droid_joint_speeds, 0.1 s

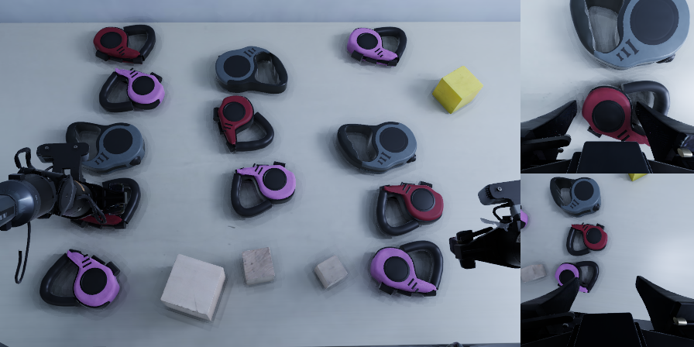R joints -28 66 -32 17 47 -49, 203 -365 129, 33 7 -94, 13 -99 -2, 98. L joints -2 103 -38 9 16 -13, 303 305 25, 27 6 -96, 8 -100 -4, 99. Camera 1 5 851, 40 -2 -92, 0 -100 2

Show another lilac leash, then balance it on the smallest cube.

[0.00, 0.00, 0.00, 0.00, 0.00, 0.00, 0.00, -0.01, -0.13, 0.02, -0.05, 0.11, 0.05, 0.00]
